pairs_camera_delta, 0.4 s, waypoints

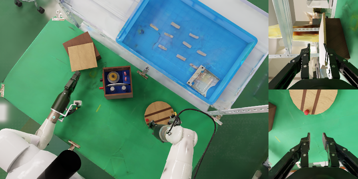R 91 206 1334, -19 8 98, 55 84 4, 29. L -316 -89 1476, 46 -88 15, 0 17 99, 29. Camera 1539, 0 -16 -99

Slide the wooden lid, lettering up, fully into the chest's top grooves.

R: position x=+0 y=+0 z=+0 grip=+1 | L: position x=+8 y=-3 z=+19 rotation rx=+0.1 ry=+0.1 rz=-0.4 grip=-1
